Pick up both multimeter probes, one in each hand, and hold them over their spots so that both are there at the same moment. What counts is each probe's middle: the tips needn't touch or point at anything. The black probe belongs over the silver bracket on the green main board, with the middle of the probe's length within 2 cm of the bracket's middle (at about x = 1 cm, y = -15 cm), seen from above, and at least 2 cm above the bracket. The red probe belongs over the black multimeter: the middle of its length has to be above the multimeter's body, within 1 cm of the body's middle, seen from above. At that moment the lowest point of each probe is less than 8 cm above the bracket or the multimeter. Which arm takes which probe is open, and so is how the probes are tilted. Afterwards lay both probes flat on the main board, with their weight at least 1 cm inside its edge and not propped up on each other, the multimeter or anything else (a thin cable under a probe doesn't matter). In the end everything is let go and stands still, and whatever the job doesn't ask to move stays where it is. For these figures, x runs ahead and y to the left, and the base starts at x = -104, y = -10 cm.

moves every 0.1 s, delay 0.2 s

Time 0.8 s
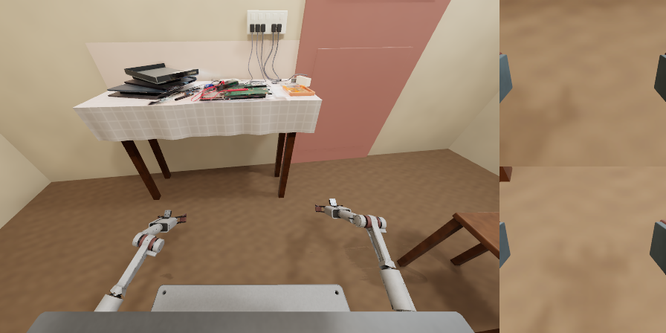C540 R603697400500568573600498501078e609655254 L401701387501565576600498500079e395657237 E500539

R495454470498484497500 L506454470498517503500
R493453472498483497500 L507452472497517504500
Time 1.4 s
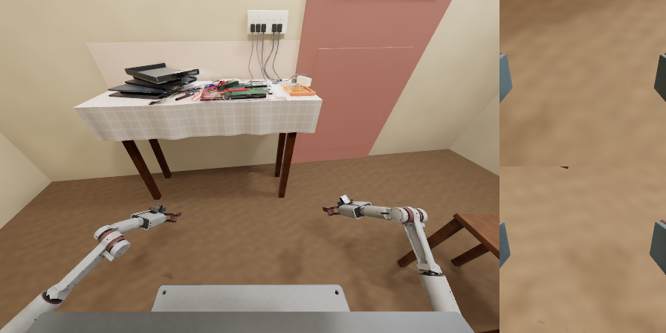C540 R598671381480572566593494535078e629650249 L409672375522565572595501469079e347635243 E500539

R485446483498486498500 L485456466494519506500e452332542
R492468493500492498500 L485466480496509506500e483409512
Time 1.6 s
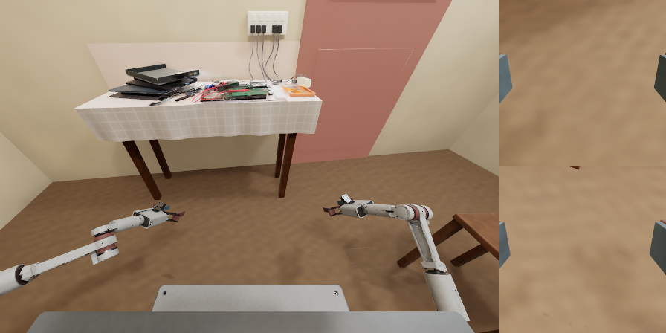C540 R596670378476573564591495541078e631649250 L414669373528566570593501462079e326613257 E500539

R491466494500492499500 L496464495499508503500
R491478493499494499500 L509476495499506501500
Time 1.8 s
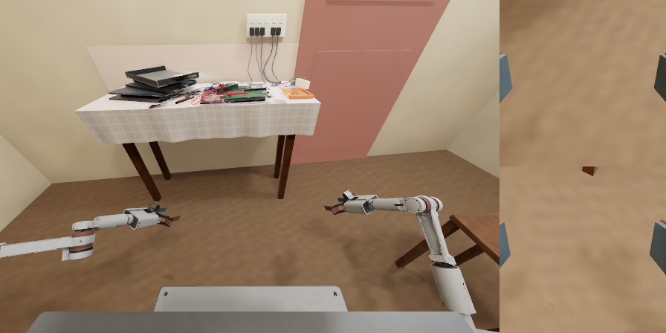C540 R593660375470574560586493550078e635647254 L412664365535570562586503448079e315579268 E500539

R497489499 L501486499500499503500
R492477493499494499500 L509477494499506500500
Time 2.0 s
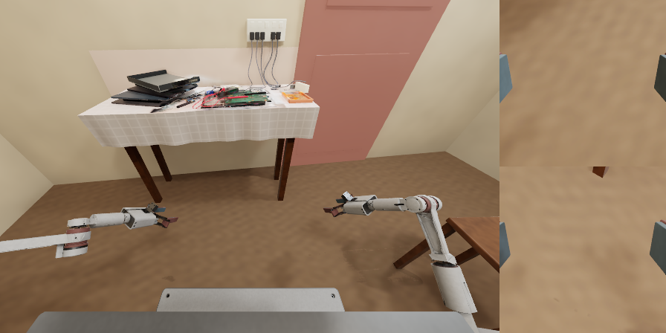C540 R591660373468575558583493555078e636646255 L412663363537572559582504443079e314576268 E500539

R491478493498494500500 L509477494499506501500
R488467496499492499500 L508468499499507501500
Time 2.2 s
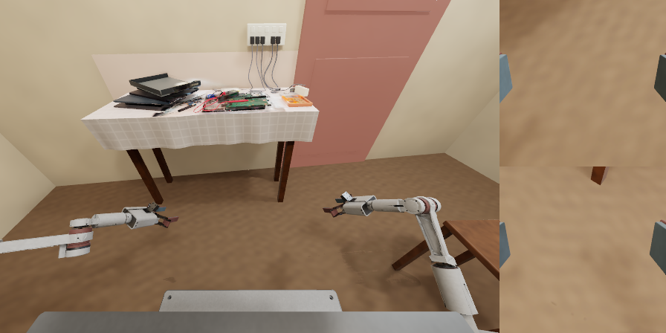C540 R591662373468575558583492556078e636646254 L412664363536572559582505444079e314577268 E500539

R491476496499494499500 L510475497499505502500
R488466497500493499500 L510466500500507500500
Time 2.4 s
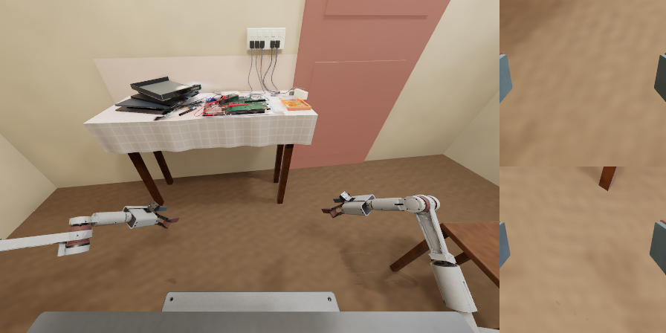C540 R588662371464576554579493562078e636646255 L415664361540573555578505438079e314576269 E500539

R491478495499495499500 L510475495499505501500
R486466497500493499500 L510466501499507501500
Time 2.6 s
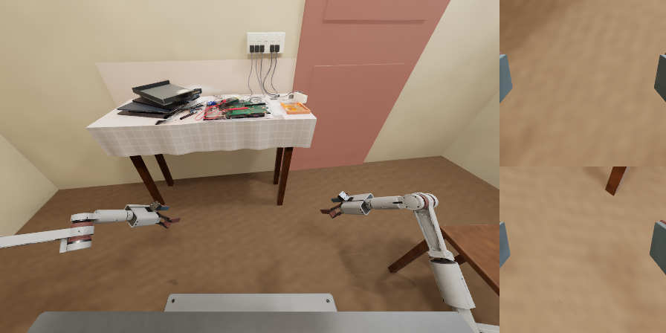C540 R585661370462577552575493565078e636645257 L417664361542574553575505434079e315576270 E500539

R490477496499494500500 L511475497499505502500
R487466499500493500500 L513463501500505502500
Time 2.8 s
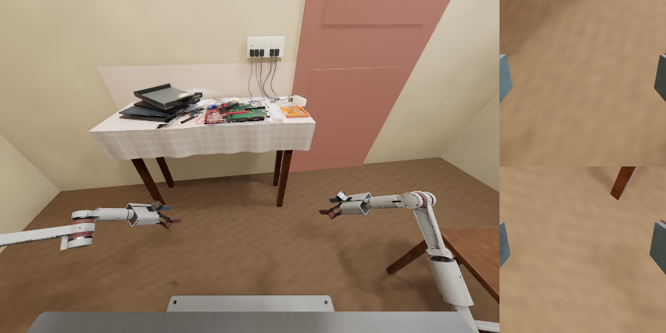C540 R583661369460577550572493569078e636645258 L419663360544575550572505430079e315576270 E500539

R480457494497490498500 L519456498497511501500
R486466499500493499500 L513464502501505501500
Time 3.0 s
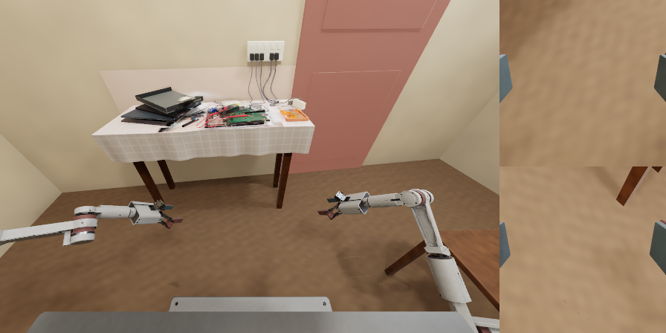C540 R581659369458577549570492571078e636645260 L421662361544575550570506429079e316577272 E500539

R485466500500493499500 L513464502501505502500
R479457496498490499500 L519456499498510502500
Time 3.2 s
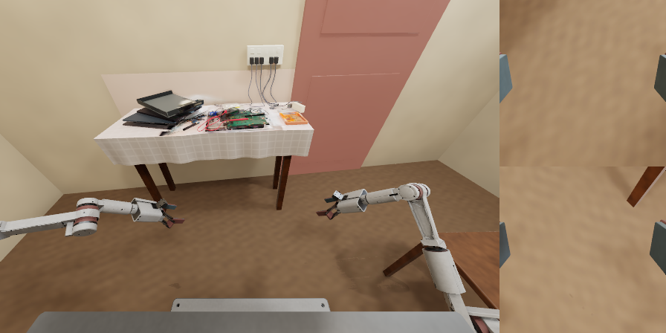C540 R577657368456578544564493577078e636643265 L425659360547576544563505423079e317577275 E500539

R473445500499489499500 L524443505500511501500
R474447502499489499500e487472547 L524444507500510502500
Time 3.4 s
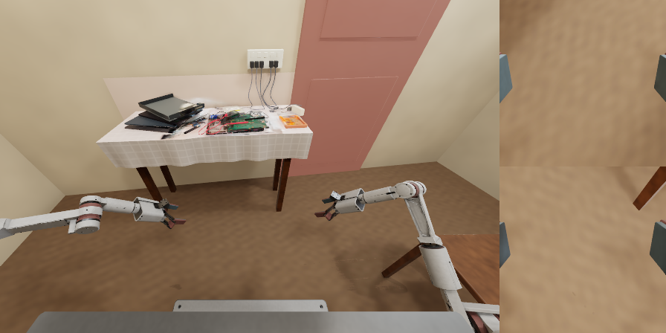C540 R574655366454580539559494581078e635642269 L427657359548578540559505420079e318577277 E500539

R473445503499489499500 L525444507499510502500
R473447504500490499500 L526445509499510501500e517504526
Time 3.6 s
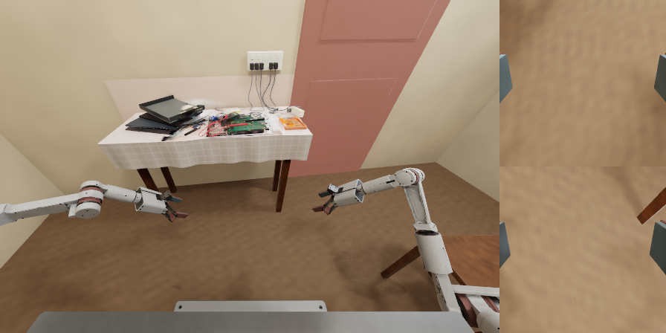C540 R568647366452581535552494585078e633639278 L432649360550579536552505415079e320574282 E500539

R472447504500490499500 L525445510500510501500e521511528
R471447504499490499500 L527446509500510500500
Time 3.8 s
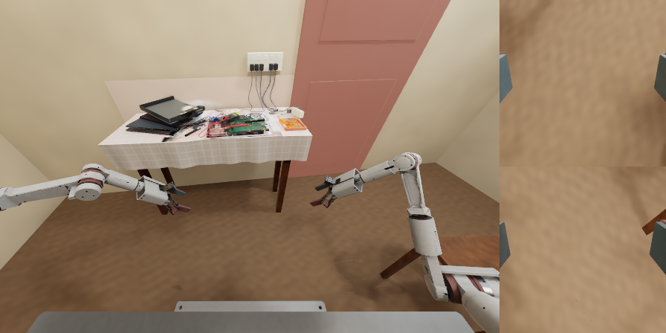C540 R564639366451581531546495588078e630635286 L437641360551580532547505412079e322572286 E500539

R471448505499490499500 L527446510499510500500
R471448506500490499500 L526446512499509501500e535503538
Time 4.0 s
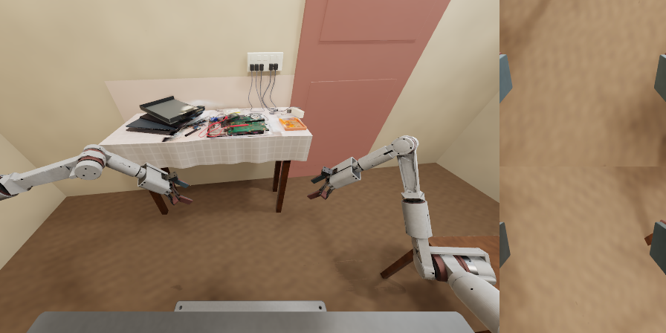C540 R557626367449582525538495592078e625628299 L443628362553581526538504408079e328574293 E500539

R470448506500491499500 L527446512500509501500e541508539
R470448506499491499500e462458537 L530446512499510500500
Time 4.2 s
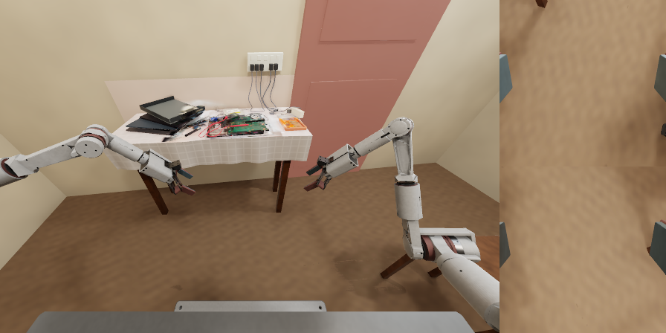C540 R552616368448583521531496595078e620620309 L447617364553582521532504405079e333573301 E500539

R470449506499491499500e459457533 L528446513499509500500
R468448506500491500500 L527447513500509501500e549490535
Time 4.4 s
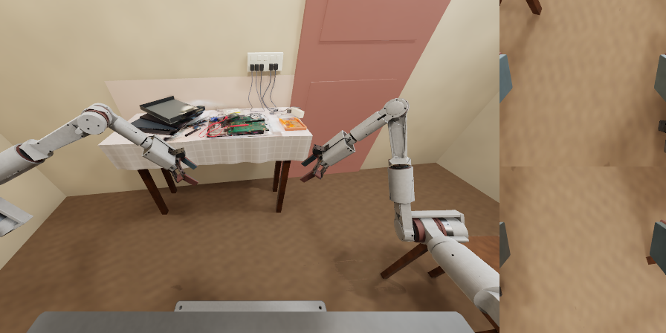C540 R547608368448583518527496596078e616614315 L451609365553583518527503404079e340574307 E500539

R470449507499491499500 L527448512500509501500e553489533
R464453502502492505500e388462495 L531448512499508499500
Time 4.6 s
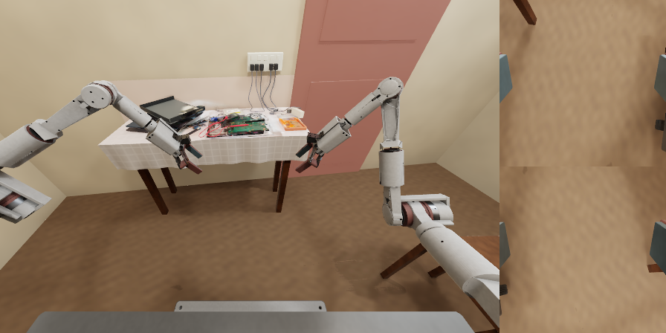C540 R540596370448584513519497598078e602603323 L458596369554584513519503402079e350569316 E500539

R471469496498493504500e433466492 L517468507499504500500
R486484498495496499500 L505488503e516499504
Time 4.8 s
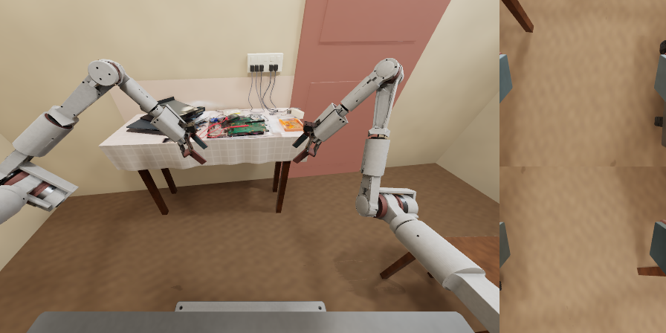C540 R536589373448584513515494599078e583599325 L463589371554584508512502401079e360569322 E500539

R487478503500497501500 L511478505499504501500e530494510
R488479502500497500500 L514478504499504500500
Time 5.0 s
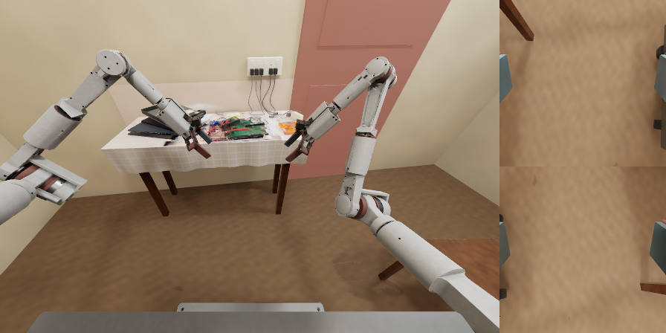C540 R530589372446584508510497599078e570597323 L466588373554584508511502401079e366569325 E500539

R495488501497497497500 L506488502
R487478503501497501500 L510479505499504500500e523485506
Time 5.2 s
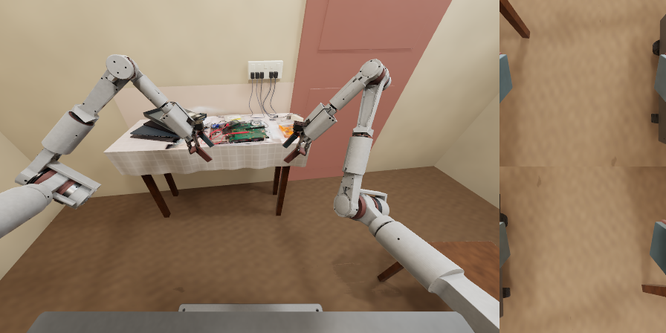C540 R528590372445583507508497600078e569597323 L468589374553585505507501400079e370574326 E500539

R488479503501497500500 L510479505499504500500e526488507
R496489502497497497500 L507489501
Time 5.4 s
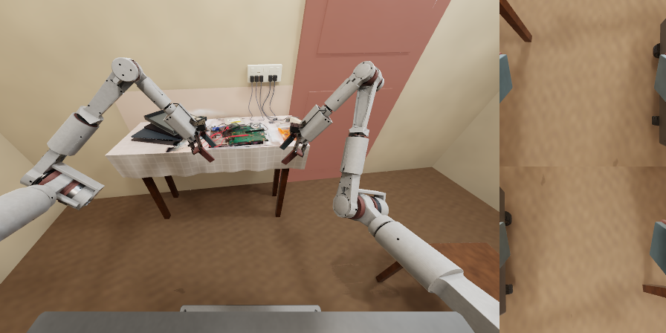C540 R526592373446584505506498600078e569597323 L469592375553585504506501400079e373575327 E500539

R488479503500497501500e487474497 L512478505499504501500
R488479502501497501500e485474496 L511478506499504501500e523480506
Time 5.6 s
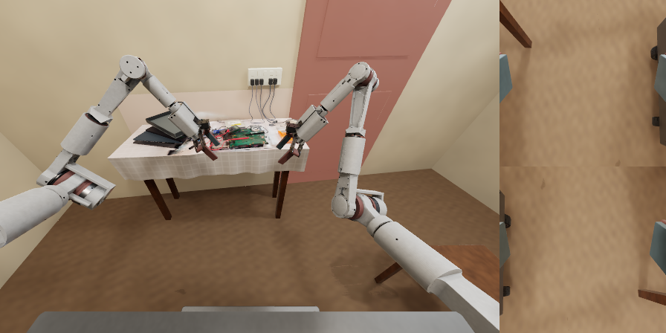C540 R524593373446584503503498600078e567597322 L471592376554584503504501400079e378577328 E500539

R493488500498497498500 L506488502e515495500
R499496501498499498500 L501500499
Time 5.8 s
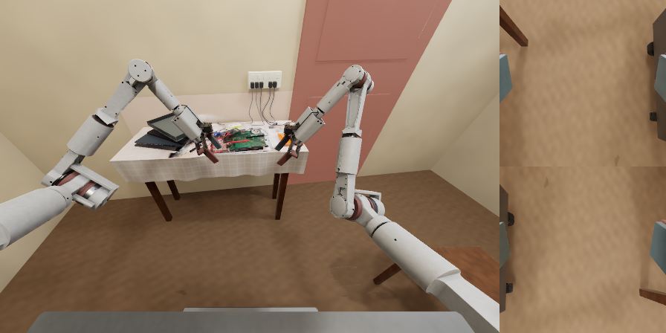C540 R523595374447585502502499600078e566597322 L472594376552585501501500400079e379578329 E500539

R500497501 L500499499
hold
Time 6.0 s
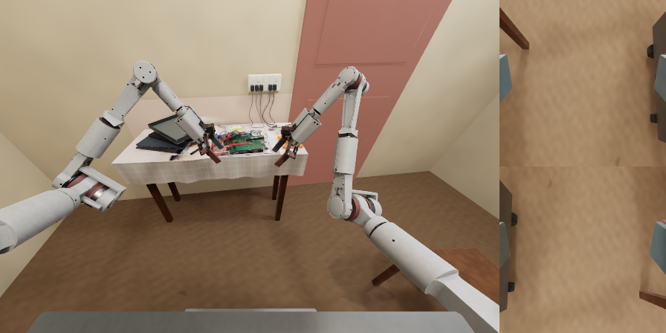C540 R521596374447585500500500600078e564597322 L474596378553585500501500400079e383581329 E500539

hold
hold
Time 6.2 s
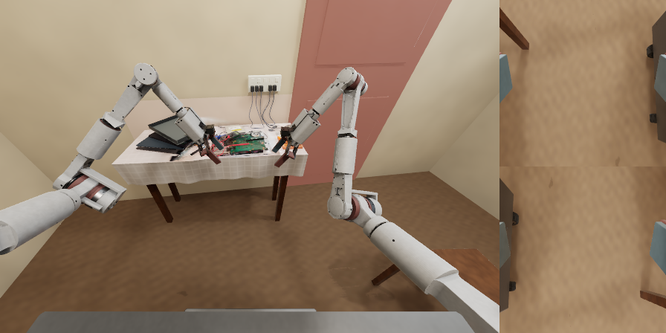C540 R521597374448585500500500600078e564596322 L474596378553585500501500400079e383581329 E500539

B505500500
B510500500
B515500500
B518500500
B519501500
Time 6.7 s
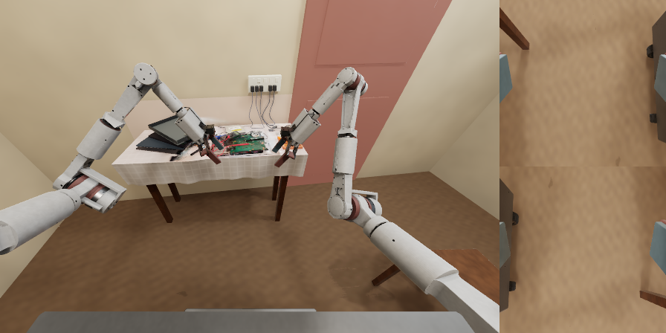C540 R521597374448585500500500600078e564596322 L474596377553585500501500400079e383581329 E500539

B519501500
B519501500
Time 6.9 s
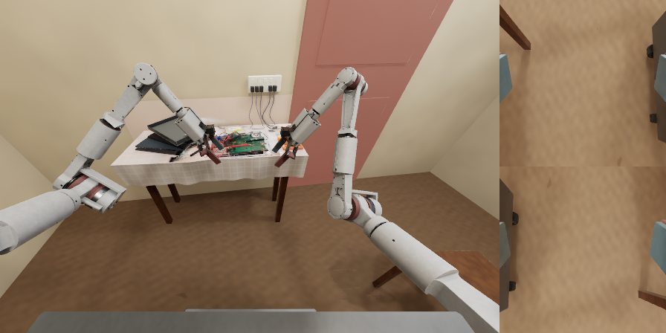C540 R521597374448585500500500600078e564596322 L474596377553585500501500400079e383581329 E500539

B519501500
B519501500
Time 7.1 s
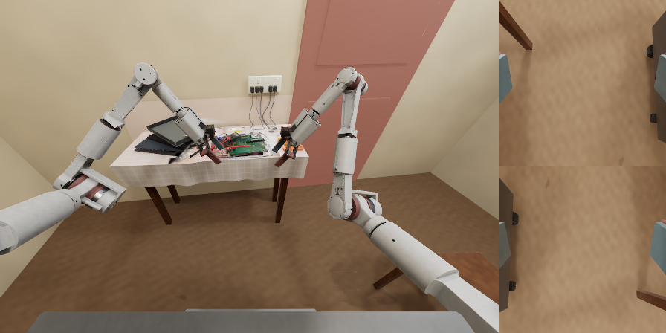C540 R521597374448585500500500600078e564596322 L474596377553585500501500400079e383581329 E500539

B519501500
B519501500
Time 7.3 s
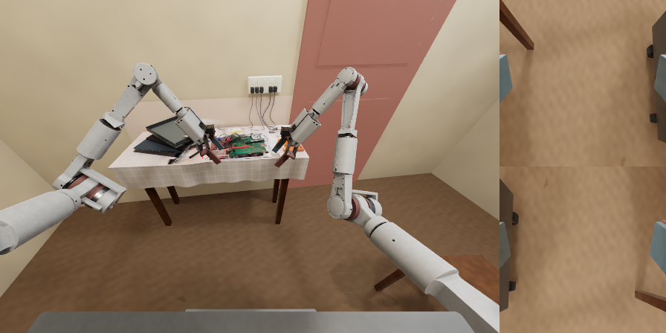C540 R521597374448585500500500600078e564596322 L474596377553585500501500400079e383581329 E500539

B519501500
B520501500
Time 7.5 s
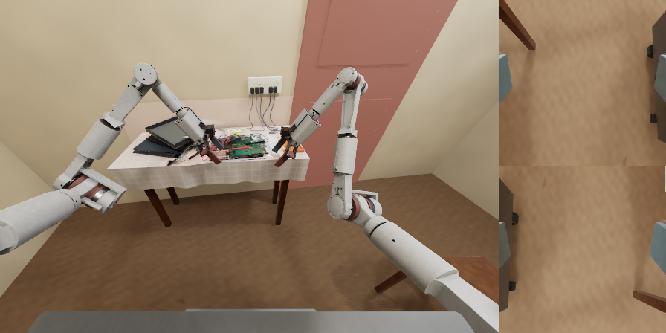C540 R521597374448585500500500600078e564596322 L474596377553585500501500400079e383581329 E500539

B520501500
B520501500
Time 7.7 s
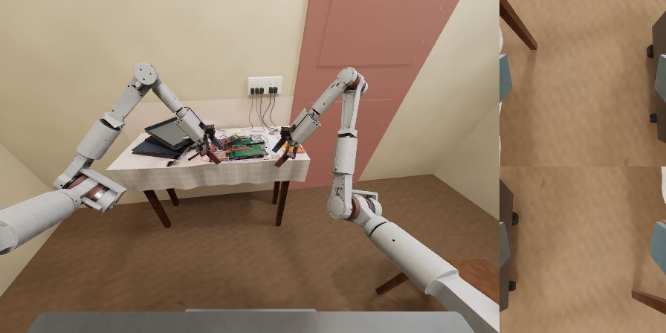C540 R521597374448585500500500600078e564596322 L474596377553585500501500400079e383581329 E500539

B519502500
B519502500
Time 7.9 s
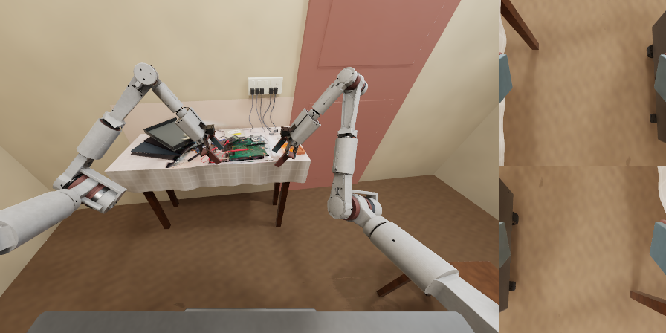C540 R521597374448585500500500600078e564596322 L474596377553585500501500400079e383581329 E500539

B519502500
B519501500
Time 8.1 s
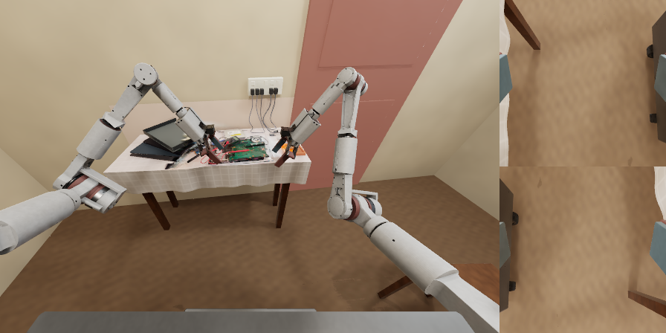C540 R521597374448585500500500600078e564596322 L474596377553585500501500400079e383581329 E500539

B519501500
B519501500
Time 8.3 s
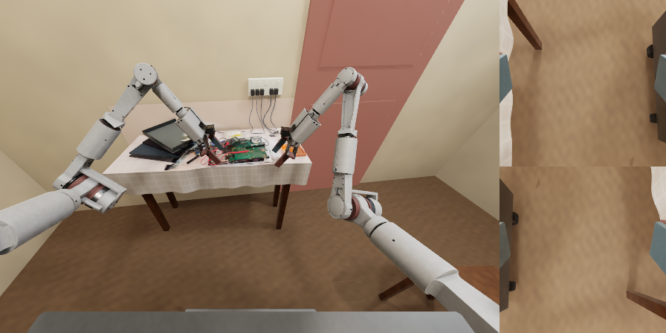C540 R521597374448585500500500600078e564596322 L474596377553585500501500400079e383581329 E500539

B519501500
B520501500
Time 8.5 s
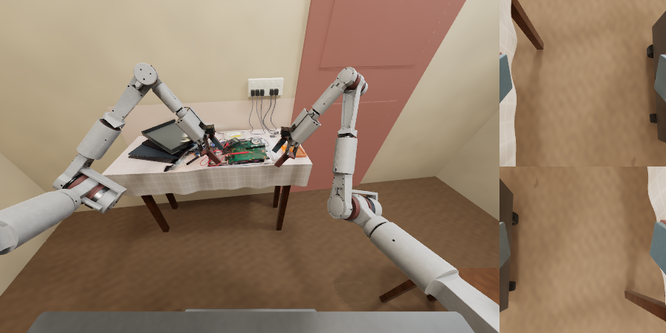C540 R521597374448585500500500600078e564596322 L474596377553585500501500400079e383581329 E500539

B520501500
B520501500
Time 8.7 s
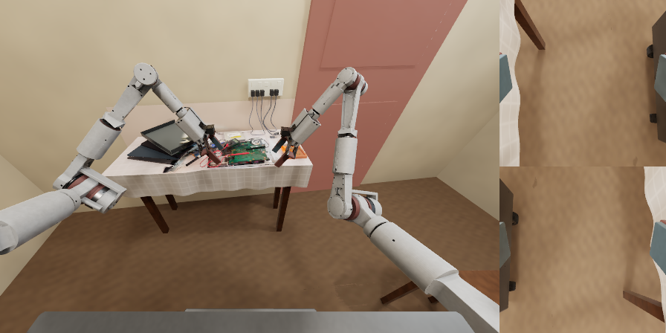C540 R521597374448585500500500600078e564596322 L474596377553585500501500400079e383581329 E500539

B519502500
B519502500
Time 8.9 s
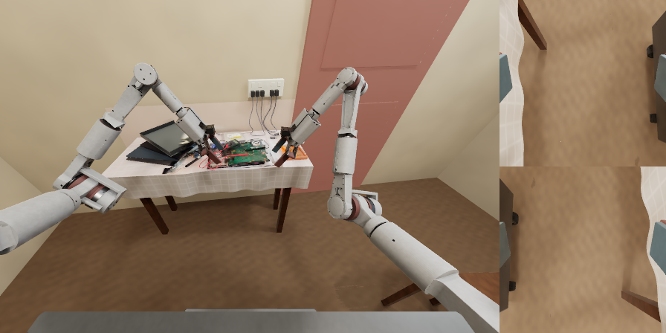C540 R521597374448585500500500600078e564596322 L474596377553585500501500400079e383581329 E500539

B519502500
B519501500
